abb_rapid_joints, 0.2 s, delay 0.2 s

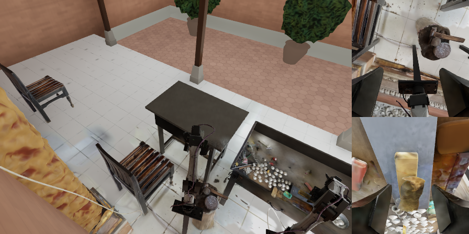R joints -32 112 83 -59 4 80, 319 -487 45, -2 -7 -100, -92 39 -1, 63. L joints 10 85 109 -88 5 9, 272 348 299, 46 -1 -89, 0 -100 1, 87. Camera -433 259 1379, 66 21 -72, 30 -95 0
T_ROB_R: MoveAbsJ [-32.4,112.5,83.4,-59.4,4.3,80.2], vmax, fine, tool0;
T_ROB_R: g_MoveTo 62.9;
T_ROB_L: MoveAbsJ [10.1,85.0,109.3,-87.5,5.2,8.8], vmax, fine, tool0;
T_ROB_L: g_MoveTo 87.0;

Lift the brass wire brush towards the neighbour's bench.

T_ROB_R: MoveAbsJ [-32.0,113.8,83.4,-58.4,4.5,81.0], vmax, fine, tool0;
T_ROB_R: g_MoveTo 62.2;
